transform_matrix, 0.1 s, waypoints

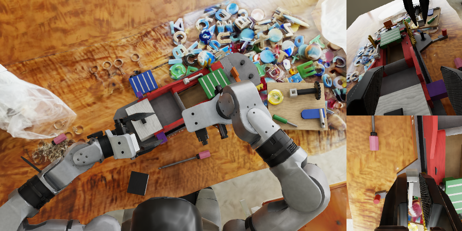R 274 -86 145, 0 19 -98, 93 36 7, 11. L 244 44 157, 43 -86 -27, -88 -32 -36, 60. Camera 117 -2 846, 23 1 -97, 4 -100 0
right matrix: -0.367 0.930 0.000 0.274 0.913 0.360 0.191 -0.086 0.178 0.070 -0.981 0.145; gripper: 0.011
left matrix: -0.225 -0.875 0.428 0.244 -0.388 -0.322 -0.864 0.044 0.894 -0.360 -0.267 0.157; gripper: 0.060

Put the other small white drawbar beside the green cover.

right matrix: -0.425 0.904 -0.044 0.287 0.881 0.424 0.209 -0.080 0.208 0.050 -0.977 0.155; gripper: 0.000
left matrix: -0.300 -0.851 0.431 0.237 -0.351 -0.321 -0.879 0.037 0.887 -0.415 -0.203 0.155
